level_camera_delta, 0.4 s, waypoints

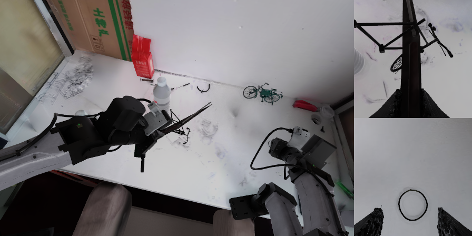R 458 620 244, 24 71 66, 93 1 -36, 53. L -18 506 228, 62 70 36, 50 0 -86, 20. Camera 678, 6 87 49, 100 -7 0

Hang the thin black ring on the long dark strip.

R510550513503500497499 L500500500500500500480
